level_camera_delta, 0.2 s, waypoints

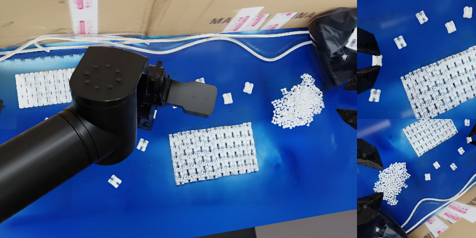R 449 710 145, -32 94 14, 39 0 92, 43. L 103 835 131, 25 97 -6, -22 0 -97, 19. Camera 851, 18 97 14, 98 -19 0

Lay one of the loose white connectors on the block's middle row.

R500500500500500500502 L501492499500500500493
